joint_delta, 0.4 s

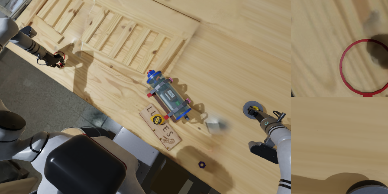R joints 40 65 -122 -54 -92 -49 -10, 515 -407 62, 51 7 -86, -14 99 0, 30. L joints -10 -57 101 50 95 81 147, 219 572 21, 0 -2 -100, 89 -46 1, 28. Camera 228 -95 763, 11 19 -97, 54 -84 -10

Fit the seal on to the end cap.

R500500500500500500500470 L498493504492505494503499
